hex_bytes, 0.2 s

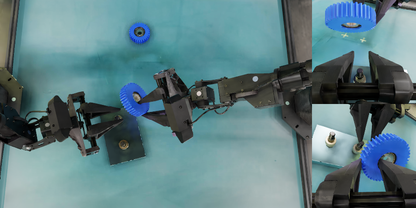R -7 663 138, -83 56 -5, -32 -40 86, 25. L -84 692 122, 93 25 29, 31 -5 -95, 22. Camera 805, 3 98 22, 100 -3 0

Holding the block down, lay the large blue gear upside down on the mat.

7D88247AD75292C948FFF8CE6FF86A7BC8D3803854
